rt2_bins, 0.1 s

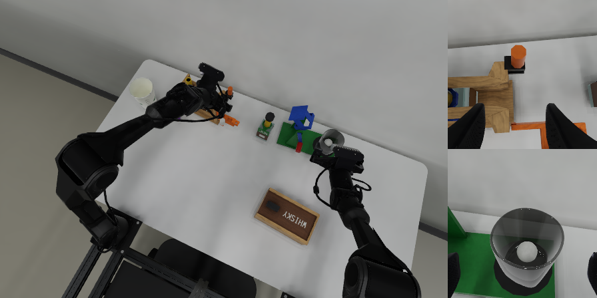R 508 -232 108, 84 16 -52, 18 -98 0, 99. L 488 175 181, 60 -10 -79, -12 -99 3, 44. Camera 109 -19 869, 31 14 -94, 42 -91 0

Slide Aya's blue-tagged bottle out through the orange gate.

0 128 128 128 128 128 128 0 129 137 128 129 128 130 142
